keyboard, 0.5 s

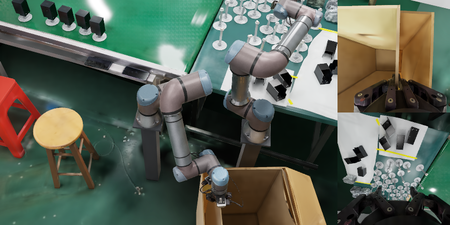R 635 1327 1699, 9 87 48, -98 1 17, 88. L 259 1840 803, 8 100 2, -100 8 -3, 10. Camera 1756, 0 80 60, 100 0 0

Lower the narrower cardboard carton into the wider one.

L> f7 s1 x10
